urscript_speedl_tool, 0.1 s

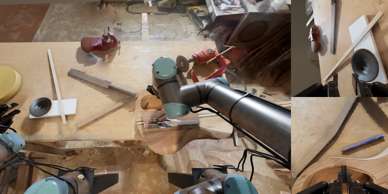R 82 671 338, 6 99 16, 95 0 -32, 10. L -555 591 235, 17 57 80, -12 82 -56, 30. Camera 757, 1 90 45, 100 -1 0

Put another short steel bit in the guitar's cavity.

speedl(in_tool([0.006, 0.004, -0.002, 0.00, 0.00, 0.02]), a=5) # right
rq_move(254) # right
speedl(in_tool([0.000, 0.000, 0.000, 0.00, 0.00, 0.00]), a=5) # left
rq_move(168) # left
